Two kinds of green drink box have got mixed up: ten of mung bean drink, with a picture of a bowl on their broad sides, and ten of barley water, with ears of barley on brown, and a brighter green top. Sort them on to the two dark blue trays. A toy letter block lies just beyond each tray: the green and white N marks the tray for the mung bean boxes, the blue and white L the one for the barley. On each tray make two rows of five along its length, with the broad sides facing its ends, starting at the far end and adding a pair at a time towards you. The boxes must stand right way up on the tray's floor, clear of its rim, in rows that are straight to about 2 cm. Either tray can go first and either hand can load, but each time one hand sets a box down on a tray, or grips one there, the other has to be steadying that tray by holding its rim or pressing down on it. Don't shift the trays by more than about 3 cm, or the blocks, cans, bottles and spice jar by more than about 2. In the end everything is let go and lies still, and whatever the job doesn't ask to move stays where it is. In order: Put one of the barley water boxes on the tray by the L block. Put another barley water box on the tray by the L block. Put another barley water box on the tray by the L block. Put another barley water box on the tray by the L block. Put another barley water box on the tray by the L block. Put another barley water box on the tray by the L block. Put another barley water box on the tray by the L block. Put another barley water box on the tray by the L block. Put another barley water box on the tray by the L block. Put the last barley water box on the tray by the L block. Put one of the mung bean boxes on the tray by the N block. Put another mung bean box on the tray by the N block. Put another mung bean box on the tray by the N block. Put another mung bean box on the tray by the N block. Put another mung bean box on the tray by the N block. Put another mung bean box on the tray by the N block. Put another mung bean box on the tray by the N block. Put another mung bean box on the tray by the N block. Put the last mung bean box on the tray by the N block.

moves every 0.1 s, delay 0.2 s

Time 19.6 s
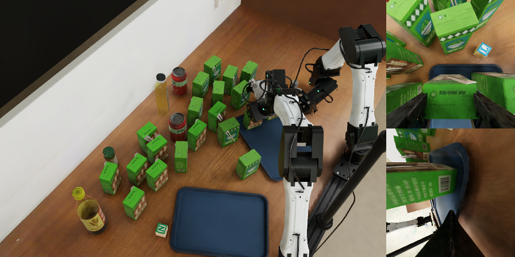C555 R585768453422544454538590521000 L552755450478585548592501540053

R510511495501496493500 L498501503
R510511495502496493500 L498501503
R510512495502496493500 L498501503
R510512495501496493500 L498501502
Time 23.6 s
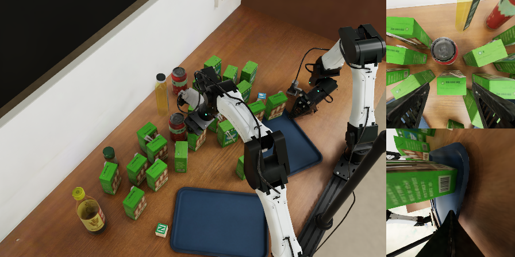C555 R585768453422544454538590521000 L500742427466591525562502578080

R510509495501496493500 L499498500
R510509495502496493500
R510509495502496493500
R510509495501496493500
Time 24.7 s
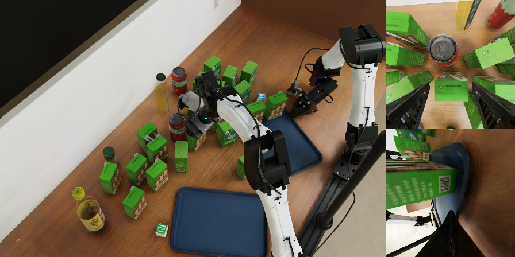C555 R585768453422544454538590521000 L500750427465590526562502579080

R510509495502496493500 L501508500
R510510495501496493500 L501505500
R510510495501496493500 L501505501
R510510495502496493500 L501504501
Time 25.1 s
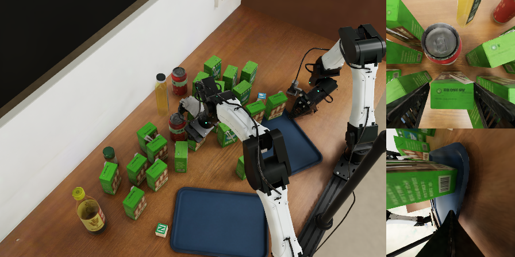C555 R585768453422544454538590521000 L500752427465590526562502579080

R510510495502496493500 L501503501
R510510495502496493500 L501503501
R510510495501496493500 L501504500
R510510495502496493500 L501503500
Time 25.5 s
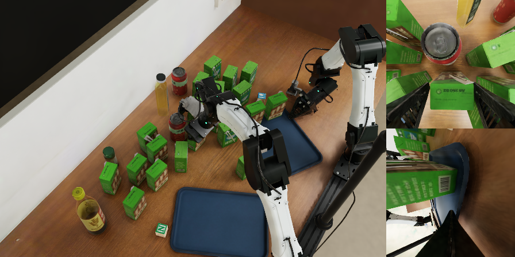C555 R585768453422544454538590521000 L500752427465590526562501579080

R510510495502496493500 L501503500
R510510495501496493500 L501502500
R510510495501496493500 L500502500
R510510495502496493500 L500502500
R510510495502496493500 L500502500
R510510495502496493500
R510510495501496493500
R510510495501496493500 L500502500
R510511495502496493500
R510511495502496493500
R510511495501496493500
R510511495501496493500
R510511495502496493500
R510511495502496493500
R510511495501496493500
R510511495501496493500
R510511495502496493500 L500502500500500499460
R510511495502496493500 L500502500500500499460
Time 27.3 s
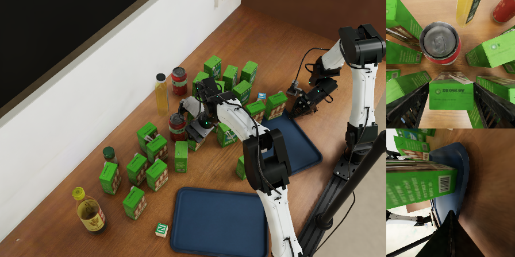C555 R585768453422544454538590521000 L500753427465590526562501578080

R510511495501496493500 L499497501501500500471
R510511495501496493500 L498492502502499501478
R510511495502496493500 L497462503506499503479
R510511495502496493500 L496432505510499504479
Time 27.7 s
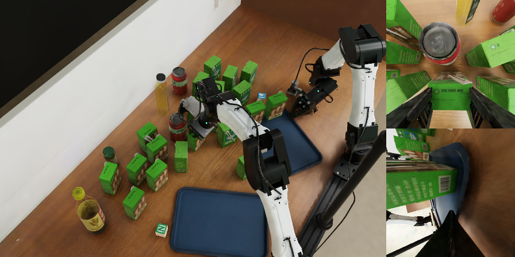C555 R585768453422544454538590521000 L500753427465590526562501578053

R510511495501496493500 L500409499510501505490
R510511495501496493500 L501389498513504506490
R510511495502496493500 L513381494515507507490
R510511495502496493500 L524383491515509507490
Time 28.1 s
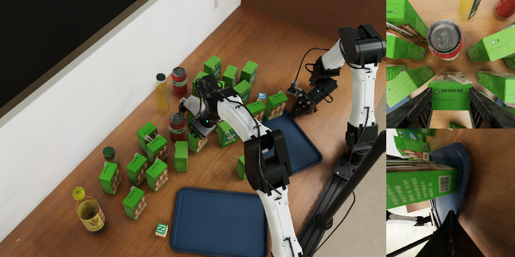C555 R585768453422544454538590521000 L502744423467592522562504578053

R510511495501496493500 L540407490512510506490
R510511495501496493500 L551430492509511504490
R510511495502496493500 L562456498507512503490
R510511495502496493500 L569474500505512503490
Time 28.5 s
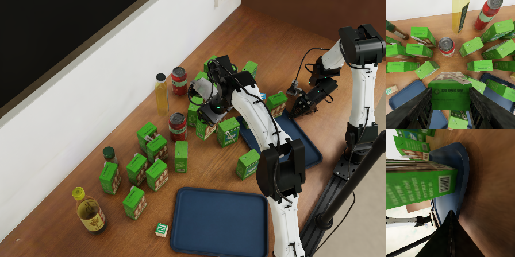C555 R585768453422544454538590521000 L513720421467589531569501572053

R510511495501496493500 L571488505504512502490
R510511495501496493500 L569492510506511502490
R510511495502496493500 L565504515505510502490
R510511495502496493500 L562514519503509502490
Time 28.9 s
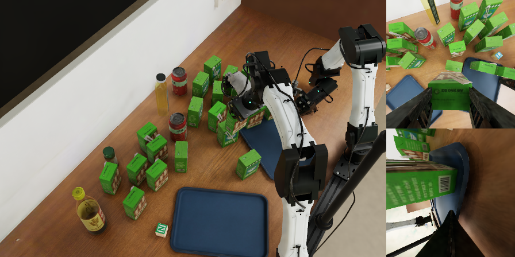C555 R585768453422544454538590521000 L538722424473590535581502558053

R510511495501496493500 L558515527504508502490
R510511495501496493500 L555520534504508502490
R510511495502496493500 L549523541504506501490
R510511495502496493500 L544516547506505501490
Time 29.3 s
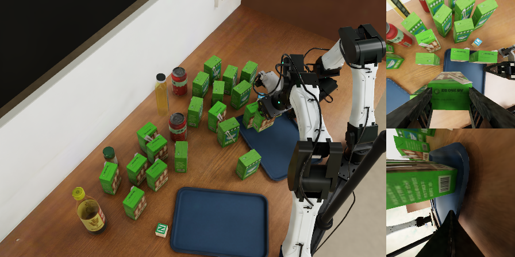C555 R585768453422544454538590521000 L561731431478590538589502546053

R510511495501496493500 L533508545507503500490
R510511495501496493500 L524505538507502500490
R510511495502496493500 L512501528506500500490
R510511495502496493500 L505497523506499500490
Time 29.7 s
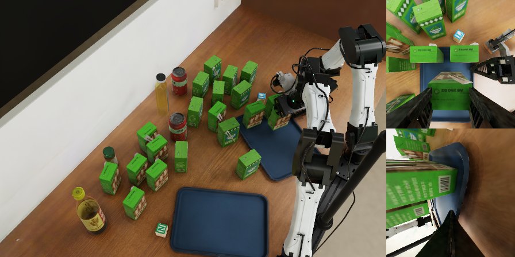C555 R585768453422544454538590521000 L575743444481590539592502540053

R510511495501496493500 L499498516505498500490
R510511495501496493500 L495500511504498501490
R510511495502496493500 L495498510505499500490
R510511495502496493500 L496498510505499500490
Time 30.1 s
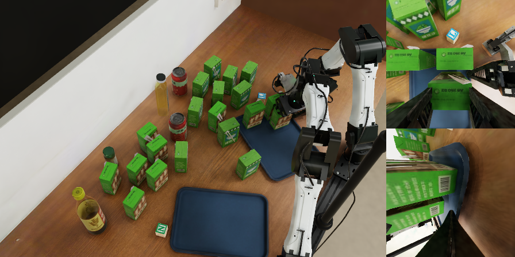C555 R585768453422544454538590521000 L577749448481590539592502540053

R510511495501496493500 L496507504501499501490
R510511495501496493500 L495516500498499501490
R510511495502496493500 L495514500
R510511495502496493500 L495508500
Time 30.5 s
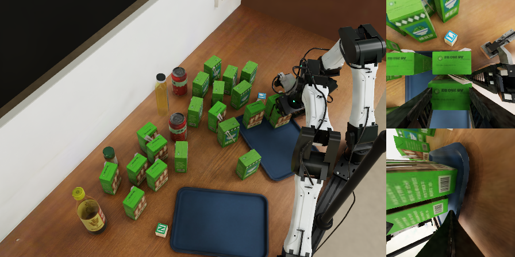C555 R585768453422544454538590521000 L577751450482590540592501540053

R510511495501496493500 L495504500
R510511495501496493500 L495504500
R510511495502496493500 L495504500
R510511495502496493500 L495505500
R510511495501496493500 L496504500
R510511495501496493500 L497504499
R510512495502496493500 L498504499
R510512495502496493500 L499501501500500500535
R510512495501496493500 L500498503500500500535
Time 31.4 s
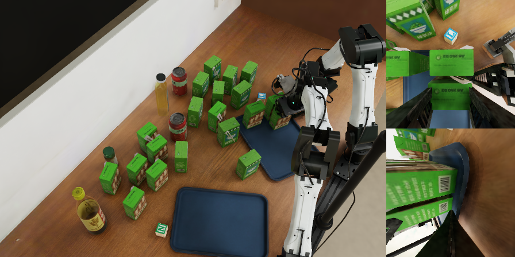C555 R585768453422544454538590521000 L577752450481590540592501540053

R510512495501496493500 L502470503504500500523
R510512495502496493500 L503442504509500499500
R510512495502496493500 L502430504513499501500
R510512495501496493500 L501427501515499502500
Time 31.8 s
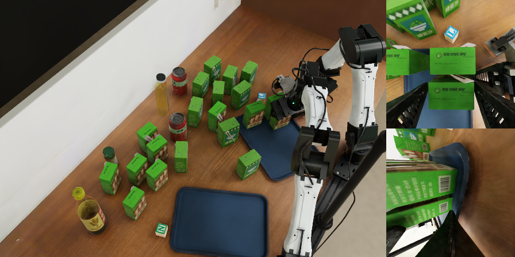C555 R585768453422544454538590521000 L577750449481590539592502540086

R510512495501496493500 L493426492514499501500
R510512495502496493500 L485429484511500499500
R510512495502496493500 L463443472507498499500
R510512495501496493500 L445458465504496499500
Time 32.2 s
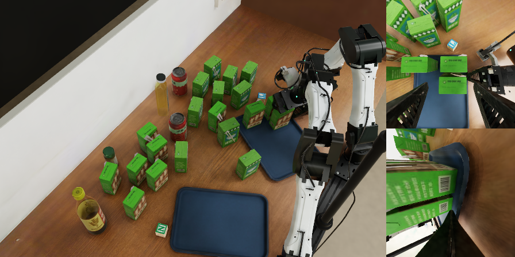C555 R585768453422544454538590521000 L576736448480586547591500541086

R510512495501496493500 L428471459502494499500
R510512495502496493500 L425476458502494499500
R510511495502496493500 L429478457501495499500
R510511495501496493500 L433478458501495498500
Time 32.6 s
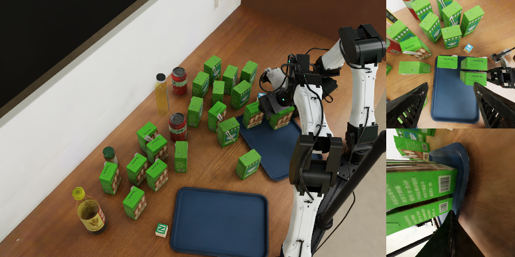C555 R585768453422544454538590521000 L554730435475586545587499549086

R510511495501496493500 L434480460501495498500
R510511495502496493500 L433483460502494498500
R510511495502496493500 L433487462502494499500
R510511495501496493500 L433489462501495499500
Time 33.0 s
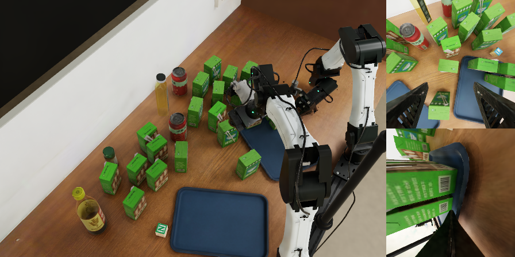C555 R585768453422544454538590521000 L529729421471587539580500559086

R510511495501496493500 L433497464500495498500
R510511495502496493500 L433505465499496497500
R510511495502496493500 L432500467500496498495
R510511495501496493500 L430496470501497499495
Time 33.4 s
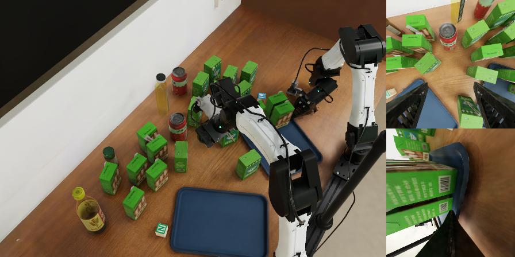C555 R585768453422544454538590521000 L504731407468589533572500569086

R510510495501496493500 L430499472501498499500
R510510495502496493500 L429498474502499500500
R510510495502496493500 L440497478502501501500
R510510495502496493500 L450497483502502502500
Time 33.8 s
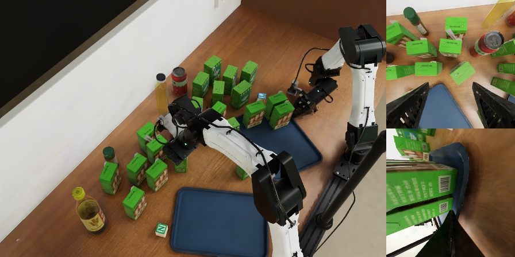C555 R585768453422544454538590521000 L479735393466590527564501577082

R510510495501496493500 L472506493502504501500
R510510495501496493500 L488514501502505500500
R510510495502496493500 L499510504502505499500
R510510495502496493500 L505508502500504498500
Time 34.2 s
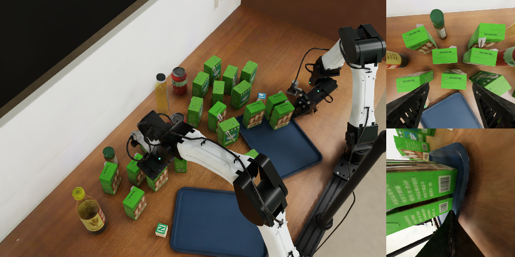C555 R585768453422544454538590521000 L466738387464589526562502578082

R510510495501496493500 L504504502500504498500
R510510495501496493500 L502500503501503498500
R510510495502496493500 L502500503501503499500
R510510495502496493500 L502499503501503499500
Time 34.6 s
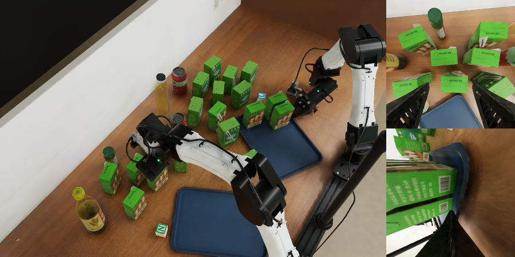C555 R585768453422544454538590521000 L466741387465590526563502577082

R510510495501496493500 L502499502
R510510495501496493500 L501498502
R510510495502496493500 L501498501
R510510495502496493500
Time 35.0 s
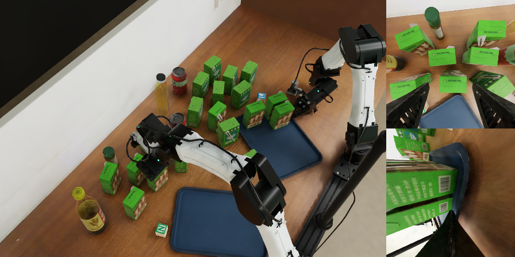C555 R585768453422544454538590521000 L467741388467590527565501576082

R510510495502496493500
R510510495501496493500
R510510495501496493500
R510510495502496493500
R510510495502496493500 L499498500
R510510495501496493500 L499498500
R510510495501496493500 L499498500
R510510495502496493500 L499498501
R510510495502496493500 L499498501
R510510495501496493500 L499498501
R510510495501496493500 L498498500
R510510495502496493500 L498498500
R510510495502496493500 L499498501
R510510495502496493500 L499498501
R510510495501496493500 L499498501
R510510495501496493500
R510510495502496493500
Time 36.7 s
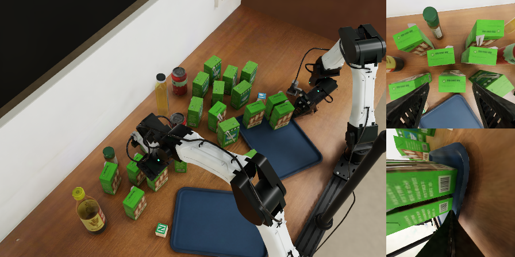C555 R585768453422544454538590521000 L467741388467590528566501575082

R510510495502496493500
R510510495501496493500
R510510495501496493500 L500508501
R510510495502496493500 L501516502
R510510495502496493500 L501533502
R510510495501496493500 L505551498498500497500
R510510495501496493500 L510557493496500495500
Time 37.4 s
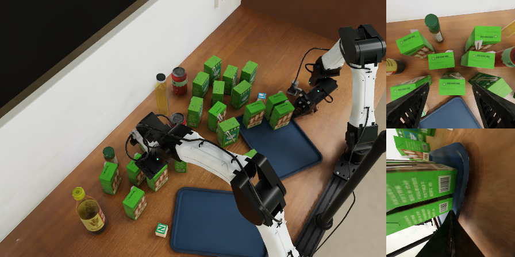C555 R585768453422544454538590521000 L465740390463587531566501575082

R510510495502496493500 L512551492496500494500
R510510495502496493500 L510532493497500496500
R510510495501496493500 L508519494498500497500
R510510495501496493500 L507515495498500497500
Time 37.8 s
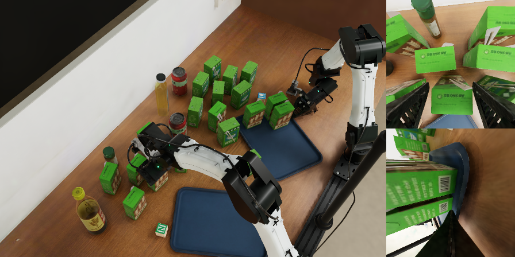C555 R585768453422544454538590521000 L465752389465589530566501575082

R510510495502496493500 L507515494498500497500
R510510495502496493500 L507514494498500497500
R510510495501496493500 L507515495498500497500
R510510495501496493500 L507512496498500498500
R510510495502496493500 L504508497
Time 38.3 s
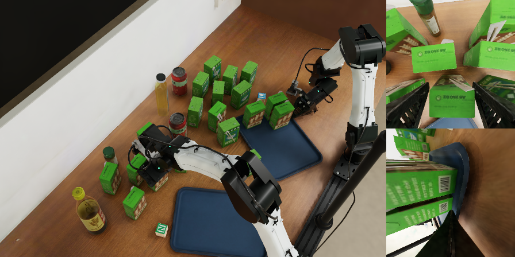C555 R585768453422544454538590521000 L466754389466589529566501575082

R510510495502496493500 L502504499
R510510495501496493500
R510510495501496493500
R510510495502496493500
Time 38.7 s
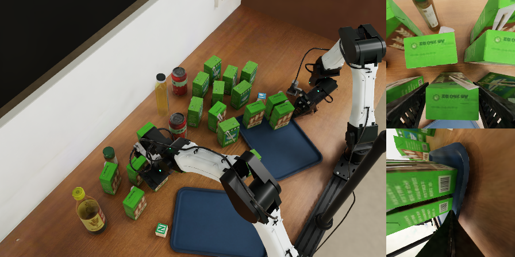C555 R585768453422544454538590521000 L467756388467590528566501575082

R510510495502496493500
R510510495501496493500 L501501500500500500460
R510511495501496493500 L501501500500500500460
R510511495502496493500 L499496501501500501470
R510511495502496493500 L497490502501500502478
R510511495501496493500 L498462502504500505479
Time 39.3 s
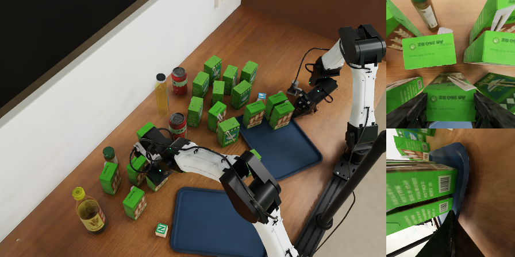C555 R585768453422544454538590521000 L467756388467590529566500575053

R510511495501496493500 L498433502507499509479
R510511495502496493500 L515424494507501508490
R510511495502496493500 L528417490508502509490
R510511495501496493500 L544423491507504508490
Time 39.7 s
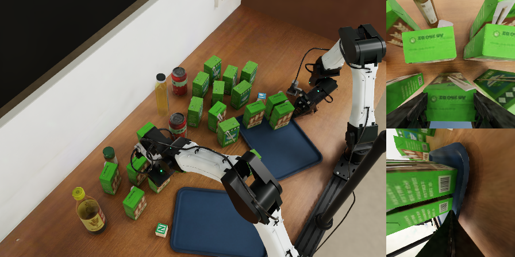C555 R585768453422544454538590521000 L470752386469591527566500575053

R510511495501496493500 L555439492505505506490
R510511495502496493500 L561457506503506505490
R510511495502496493500 L564468516503506504490
R510511495501496493500 L560474532504506504490
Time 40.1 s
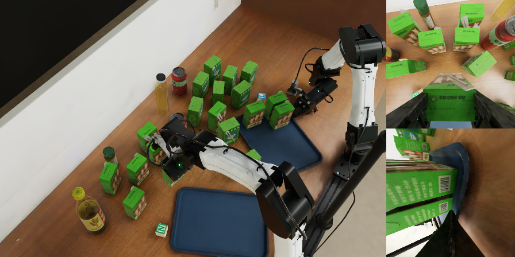C555 R585768453422544454538590521000 L487737384468590531571501570053

R510511495501496493500 L556477539505506503490
R510511495502496493500 L553479543505506503490
R510511495502496493500 L551481545505505503490
R510511495501496493500 L550480549505505503490
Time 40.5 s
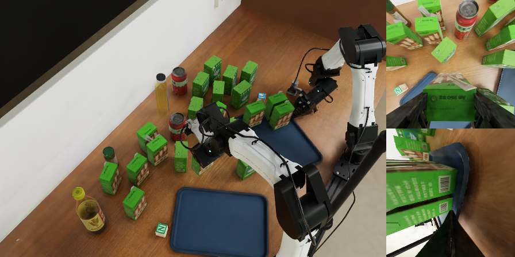C555 R585768453422544454538590521000 L510736396473590534580501561053

R510511495501496493500 L549478552506505503490
R510511495502496493500 L550474552507505504490
R510511495502496493500 L551472552508505504490
R510511495501496493500 L551476551508504503490
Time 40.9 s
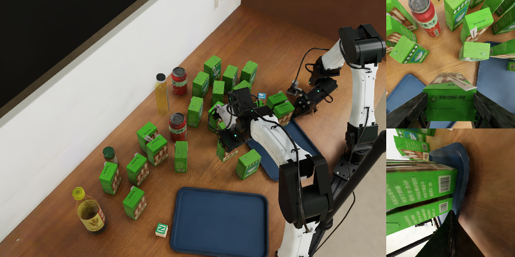C555 R585768453422544454538590521000 L530738411478591535586501551053

R510511495501496493500 L551480552508504502490
R510511495502496493500 L543491552507503501490
R510511495502496493500 L537500552507502501490
R510511495502496493500 L523504544507501501490
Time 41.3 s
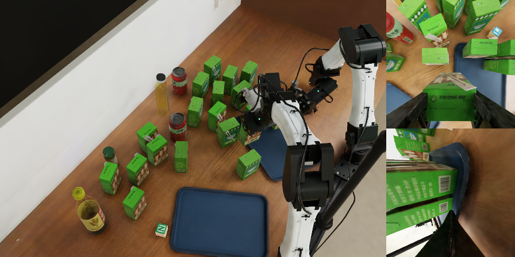C555 R585768453422544454538590521000 L549739427481591538591501542053

R510511495501496493500 L514504538507500502490
R510511495501496493500 L504497531508499502490
R510511495502496493500 L500490528509499502490
R510511495502496493500 L497490520508498502490
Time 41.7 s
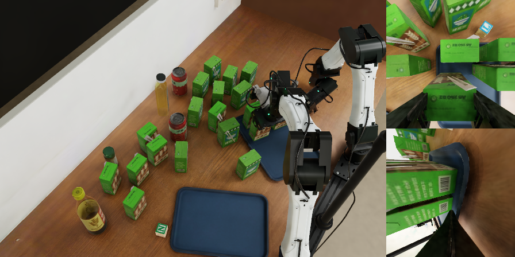C555 R585768453422544454538590521000 L556751436483591537592501540053

R510511495501496493500 L495493515507498502490
R510511495501496493500 L495492513506499502490
R510511495502496493500 L496493511504499502490
R510511495502496493500 L496502506501500502490
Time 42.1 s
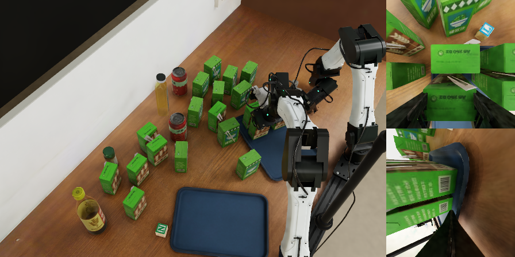C555 R585768453422544454538590521000 L556754439483590540592499540053

R510511495501496493500 L497507504500500502490
R510511495501496493500 L497505504
R510511495502496493500 L497504504
R510511495502496493500 L497504503
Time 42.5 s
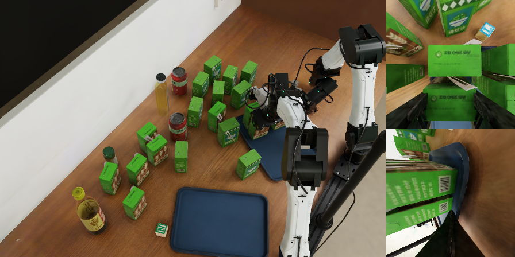C555 R585768453422544454538590521000 L556755439483590539592500540053

R510511495501496493500 L497504503
R510511495501496493500 L497504503
R510511495502496493500 L497504503
R510511495502496493500 L497504503
R510511495501496493500 L497504502
R510511495501496493500 L497504502
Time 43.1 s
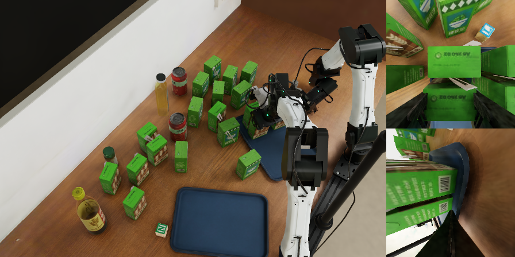C555 R585768453422544454538590521000 L556755440482590540592500540053

R510511495502496493500 L498503502500500501525
R510512495502496493500 L498502502500500501525
R510512495501496493500 L500475504502500500518
R510512495501496493500 L501440506507500500500
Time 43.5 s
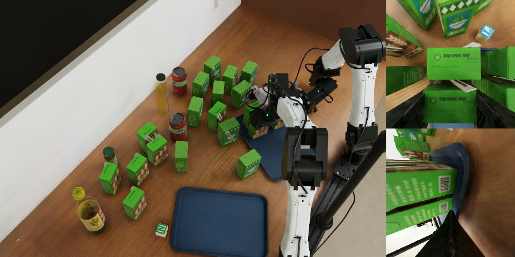C555 R585768453422544454538590521000 L556757440482590539591501540076

R510512495501496493500 L502419509510500500500
R510512495501496493500 L502411508511500500500
R510511495502496493500 L497415505510499500500
R510511495502496493500 L493420506511498501500
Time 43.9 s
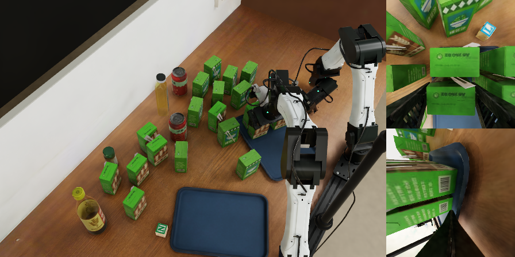C555 R585768453422544454538590521000 L556750439482592535591503540076

R510511495501496493500 L475433509512491503500
R510511495501496493500 L458444511512486504500
R510511495502496493500 L441452514513479506508
R510511495502496493500 L430461515514474508508
